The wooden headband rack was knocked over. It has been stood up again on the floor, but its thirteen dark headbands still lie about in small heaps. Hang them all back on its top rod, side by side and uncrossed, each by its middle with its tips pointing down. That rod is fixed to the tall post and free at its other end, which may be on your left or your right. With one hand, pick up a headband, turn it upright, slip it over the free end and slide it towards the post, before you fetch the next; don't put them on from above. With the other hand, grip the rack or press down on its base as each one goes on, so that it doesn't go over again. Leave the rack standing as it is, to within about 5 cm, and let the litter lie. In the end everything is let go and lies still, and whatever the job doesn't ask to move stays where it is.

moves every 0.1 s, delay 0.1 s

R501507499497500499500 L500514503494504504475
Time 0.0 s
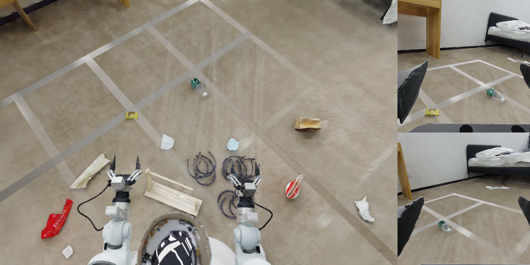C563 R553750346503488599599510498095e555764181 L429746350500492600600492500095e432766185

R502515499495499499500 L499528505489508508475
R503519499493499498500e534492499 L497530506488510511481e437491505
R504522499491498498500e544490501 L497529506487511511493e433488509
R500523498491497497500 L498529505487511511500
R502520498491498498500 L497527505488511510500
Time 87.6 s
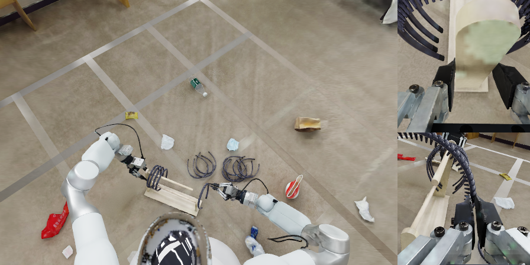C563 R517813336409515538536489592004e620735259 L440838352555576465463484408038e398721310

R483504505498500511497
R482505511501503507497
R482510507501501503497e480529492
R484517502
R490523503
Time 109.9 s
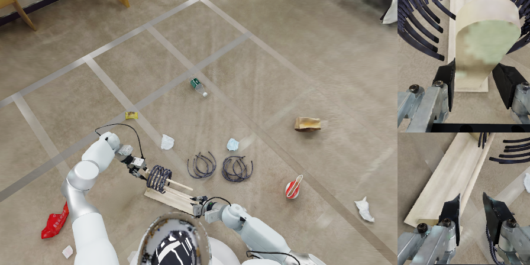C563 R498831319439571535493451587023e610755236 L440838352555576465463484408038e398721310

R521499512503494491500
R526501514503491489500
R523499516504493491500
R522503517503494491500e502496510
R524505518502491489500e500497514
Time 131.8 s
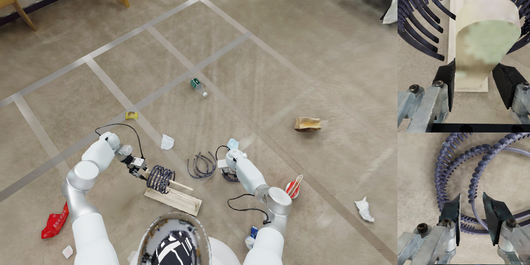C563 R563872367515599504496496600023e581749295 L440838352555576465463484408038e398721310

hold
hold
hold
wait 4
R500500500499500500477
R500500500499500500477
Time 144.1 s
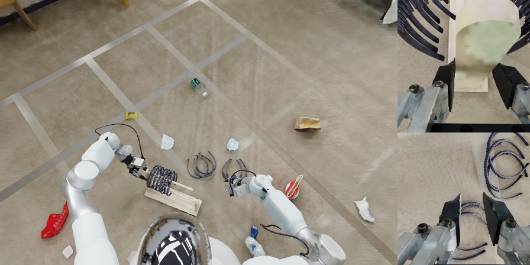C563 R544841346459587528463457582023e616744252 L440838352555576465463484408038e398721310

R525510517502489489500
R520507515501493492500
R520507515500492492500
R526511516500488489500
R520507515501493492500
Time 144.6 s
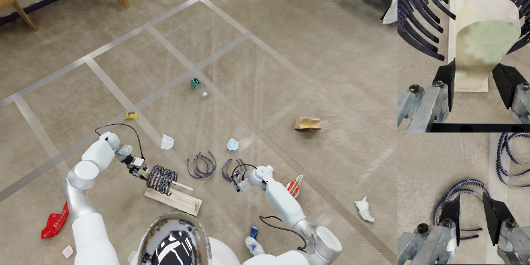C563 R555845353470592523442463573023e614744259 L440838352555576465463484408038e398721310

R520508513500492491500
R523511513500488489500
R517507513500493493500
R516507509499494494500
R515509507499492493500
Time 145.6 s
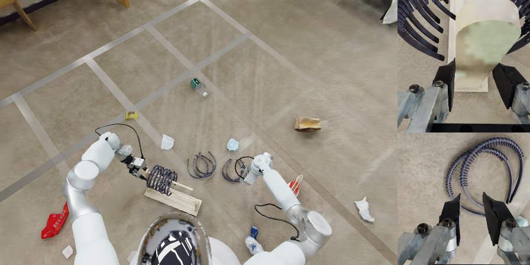C563 R572852361489598516417482553023e609744272 L440838352555576465463484408038e398721310

R504506503499496496500
R505506502499496496500e498494511
R504506502499496497500e498492512
R505504502500497497500
R503502501
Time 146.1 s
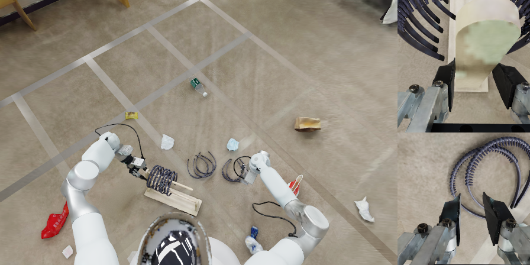C563 R574855363494599514413488547023e607742276 L440838352555576465463484408038e398721310

hold
hold
hold
hold
hold
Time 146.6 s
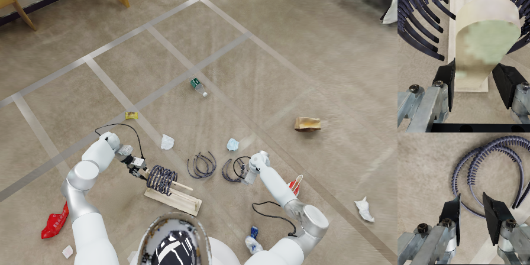C563 R574855363494599514412488546023e606743277 L440838352555576465463484408038e398721310

hold
R500513504
R501526507500500498500
R501530504
R501526503
R503521502
R503513499e495498508
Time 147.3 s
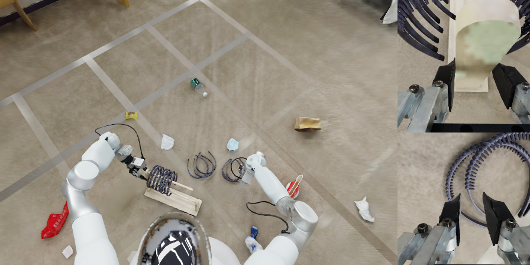C563 R574865366496599515412489546023e600746281 L440838352555576465463484408038e398721310

R502511499e497496508
R503510501
R502510501
R501509500
R501509500
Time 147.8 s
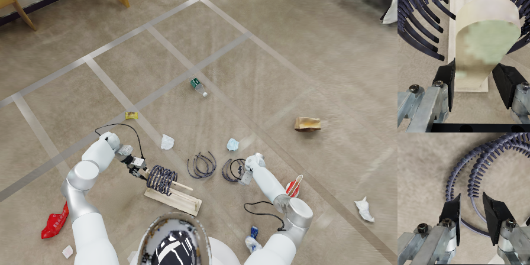C563 R574871367496599515412490546023e597747284 L440838352555576465463484408038e398721310

R501509500
R501509499
R501507498e497497506
R501504498e500495505
R502501500
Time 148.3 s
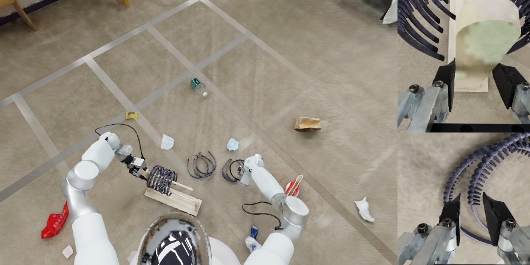C563 R574874367496599514412490546023e595747286 L440838352555576465463484408038e398721310

hold
hold
hold
R500500499500501500478
R500500499500501500478
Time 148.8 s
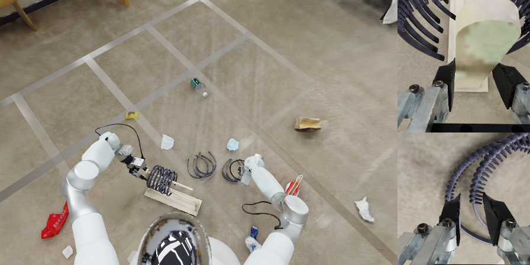C563 R574874367496599514412490546019e595747286 L440838352555576465463484408038e398721310

R500500499500500500486
R500500499500500500495
R500500499500500500495
R500500499500500500495
R501488499
R501476499
R495464498502506505495
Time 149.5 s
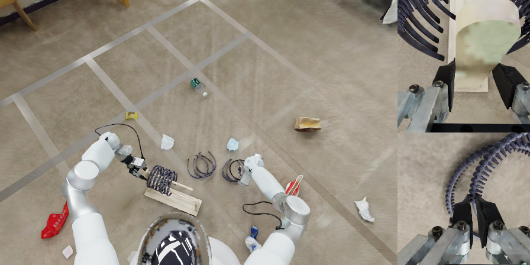C563 R575872366497599514412491547007e597745285 L440838352555576465463484408038e398721310

R488459496503513511495
R484458489502515513495
R482459485502514513495
R486475491502507507495
R494492496
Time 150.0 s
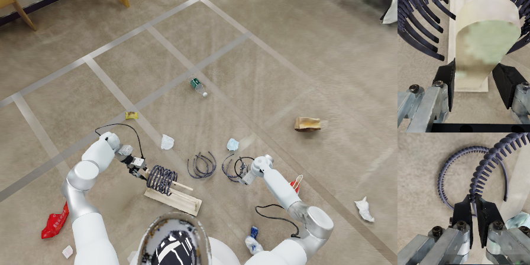C563 R569853363484597520428475565007e610739274 L440838352555576465463484408038e398721310

R496499498
R499500499
hold
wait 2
R491492491500506506495
R480484482500513511495
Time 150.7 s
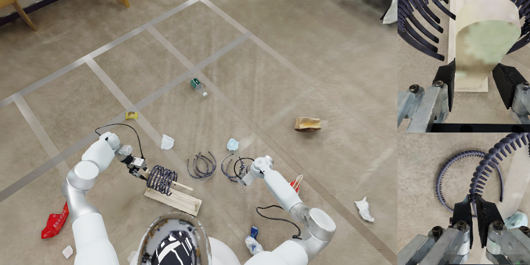C563 R567852362482596521430472566007e612739272 L440838352555576465463484408038e398721310

R477483478499515513495
R474484478499513513495
R476485480499513513495
R476485479498514514495
R476485479497514514495
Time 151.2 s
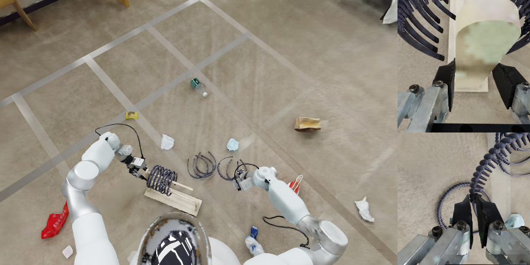C563 R555844352467590527458460582007e618737261 L440838352555576465463484408038e398721310

R477486480497513513495
R477485481497512514495
R477484480496512514495
R479484480495512514495
R477483481495512514495
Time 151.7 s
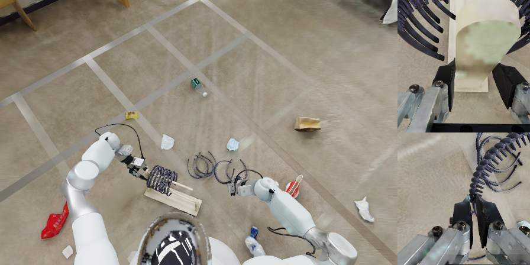C563 R543837343452582532490459591007e622735251 L440838352555576465463484408038e398721310

R479484481494512514495
R478483481494511515495e504499481
R480483481494511514495e504499481
R479482481493511515495
R479482481492510515495
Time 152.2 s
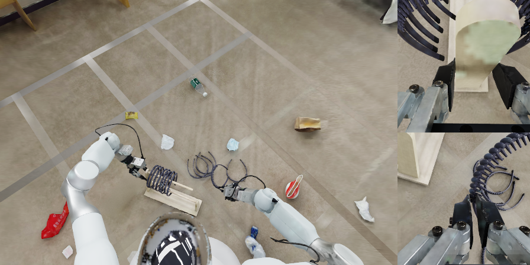C563 R532828334439570536520470593007e624733242 L440838352555576465463484408038e398721310

R480482482492510515495
R481482482492509515495
R481483481492508515495
R482483482491508515495
R482483482491508515495
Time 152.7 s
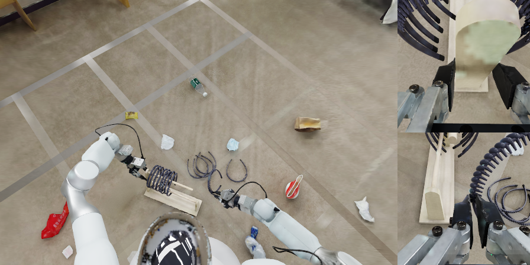C563 R521819325427556539542493590007e625731236 L440838352555576465463484408038e398721310

R483484483491507515495
R483485482490506516495
R484487483490506516495
R484488484490506516495
R484489484489505516495
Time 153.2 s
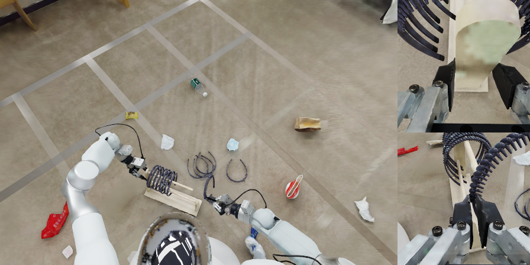C563 R512811317418540540551521583007e625732232 L440838352555576465463484408038e398721310

R485490486489504516495
R486493489489504515495
R486495491489504516495
R482499496494502512495e487524492
R478505502499500506495
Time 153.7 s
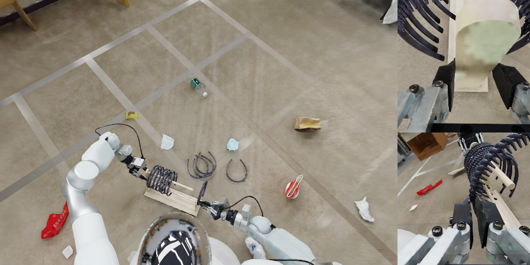C563 R504805312411522540546550574007e622737229 L440838352555576465463484408038e398721310

R480511504
R484518503
R489524502
R491526503
R492527505501500499495
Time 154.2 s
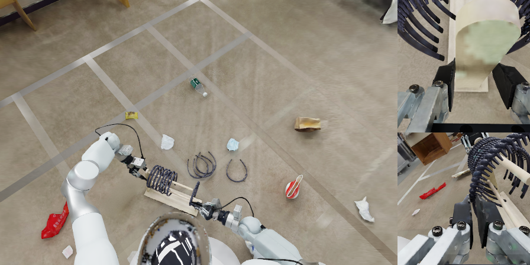C563 R495813313410519540544551574007e614749229 L440838352555576465463484408038e398721310

R490526506503500498495
R486524509507500495495
R483523511510500492495e481520504
R475515513508500492495
R470507515505500494495
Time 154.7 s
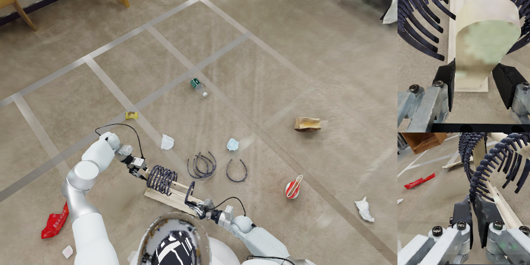C563 R488825316412523542548539579007e606758231 L440838352555576465463484408038e398721310

R472501512503500496495
R477500509
R480500507
R483500507
R487502505
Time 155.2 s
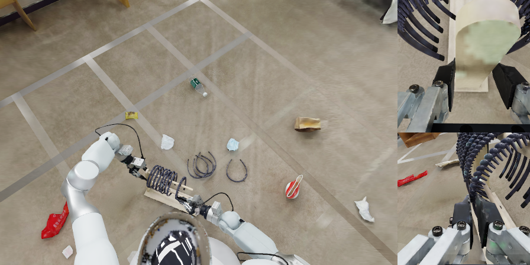C563 R476826322413526543550534580007e599765235 L440838352555576465463484408038e398721310

R490502504
R491501504
R493501504
R493501503
R493502503
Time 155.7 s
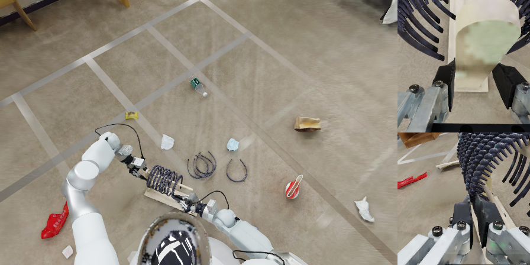C563 R471827324413526543550534580007e596767237 L440838352555576465463484408038e398721310

R493501503501500500495
R496501502
R498501501
hold
hold
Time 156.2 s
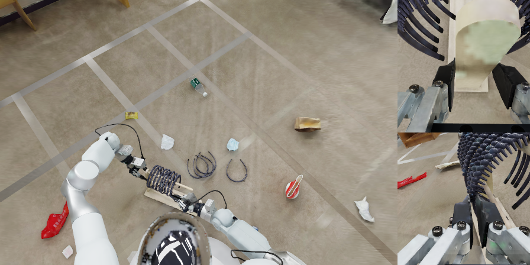C563 R469827325413526543550533580007e594768238 L440838352555576465463484408038e398721310

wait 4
R500500500500500500518
R500499500500500500518
R500499500500500500514
R500500500500500500506
hold
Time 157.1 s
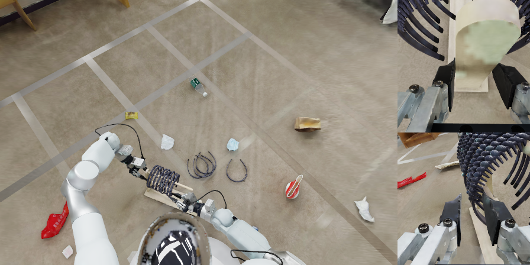C563 R469827325413526543550533580022e594768238 L440838352555576465463484408038e398721310

hold
hold
hold
R510497495501499499500
R520495490502499497500
R530498488505497491500
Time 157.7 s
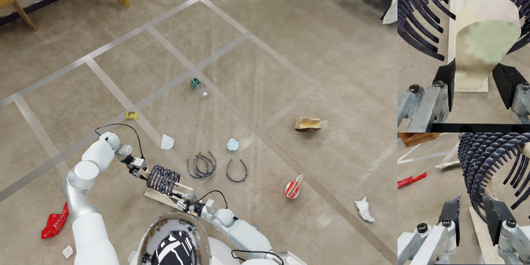C563 R471827324414527543550532581023e596767237 L440838352555576465463484408038e398721310

R533500488508496485500
R535500494509495483500
R534500496508493484500
R520499500505496491500
R521501503505496491500
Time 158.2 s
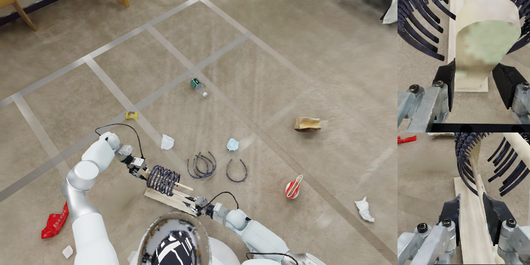C563 R488828320419543540548509587023e609756236 L440838352555576465463484408038e398721310

R528505503507493487500
R524503506505495490500
R522502507504495491500
R527505507506493487500e509488504
R524504509505495490500e507491502
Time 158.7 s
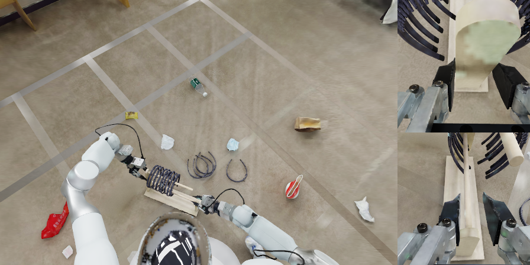C563 R500831321425555537539492592023e615749239 L440838352555576465463484408038e398721310

R521502510504494491500
R528506512506492487500
R525505512505495490500
R523506511503494491500
R528509513504491487500
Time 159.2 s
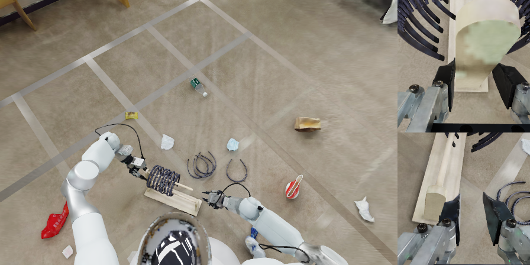C563 R511833326432565533525478594023e618744242 L440838352555576465463484408038e398721310

R526506515504494490500
R524506513503494491500
R528509514504491488500
R525505516504494490500
R525505515503493490500
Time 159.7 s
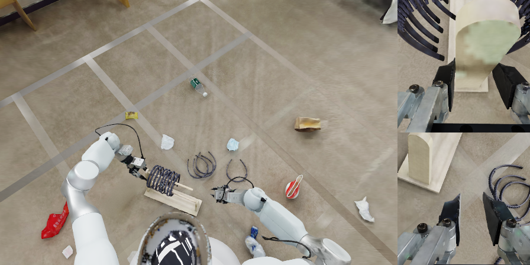C563 R524837333441576529507469595023e619741248 L440838352555576465463484408038e398721310

R528509515502490488500
R524506517502493491500
R523506517502493491500
R526509516502489489500
R522505516502492492500
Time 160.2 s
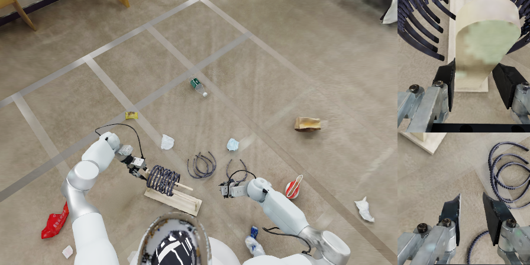C563 R537840339452585523485466593023e619739254 L440838352555576465463484408038e398721310

R524506517502492492500
R528509517502489489500
R523506517501492491500e494504511
R522506516500492492500e493504512
R526508517501490490500
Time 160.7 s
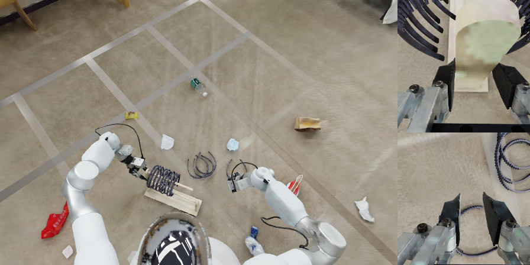C563 R549843347463591518464468588023e617739262 L440838352555576465463484408038e398721310

R525507517501492491500
R523507515500491492500
R528509516499488490500
R524507515500492492500
R524507515499492492500
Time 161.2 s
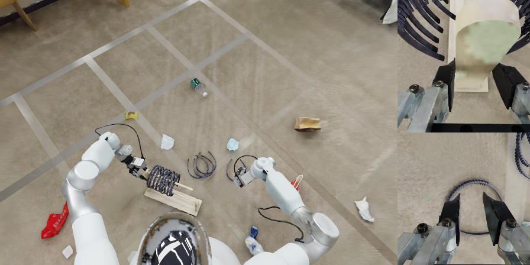C563 R561847354475596512443475579023e613739270 L440838352555576465463484408038e398721310

R527510514498488490500
R521507514499492493500
R520507510499493494500
R520509508498491493500
R517507509498492494500
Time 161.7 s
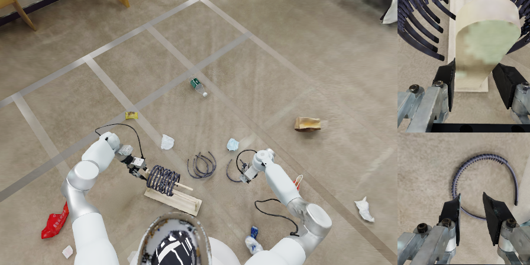C563 R572851360487599507428486567023e608739278 L440838352555576465463484408038e398721310

R513505507499494495500
R512506504499495495500
R508507502499495496500
R505507502499496497500
R506506502499496497500
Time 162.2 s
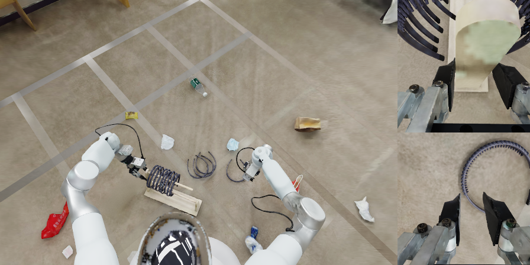C563 R578854362494600503420493559023e604740283 L440838352555576465463484408038e398721310

R506505503499496497500e494494511
R506505503498496497500e494493512
R506504502498497497500
R504502501
R502501500
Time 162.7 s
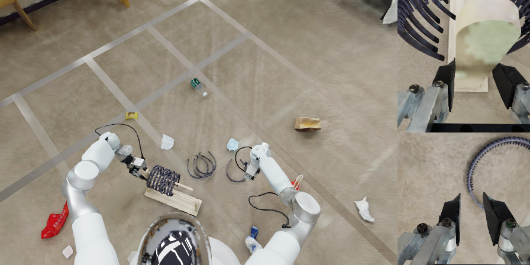C563 R580856363499600500416499554023e601738287 L440838352555576465463484408038e398721310

hold
hold
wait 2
R502513502
R503527504501500500500
R503532500
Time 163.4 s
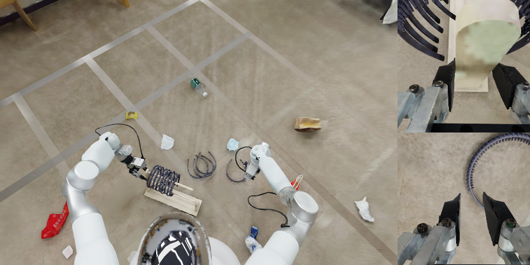C563 R581859365499600502415498553023e599739288 L440838352555576465463484408038e398721310

R504528497
R503522499
R503512499
R503510498e495497506
R502511499e494497507
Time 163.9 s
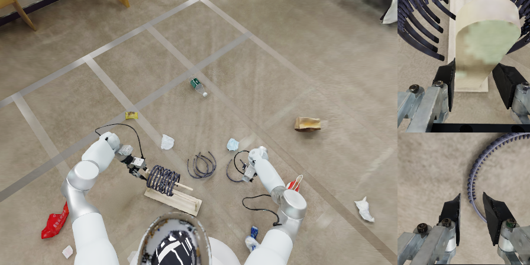C563 R581870365499600501416498554023e592744291 L440838352555576465463484408038e398721310

R503510499
R501508500
R502508500
R501509498
R501509498
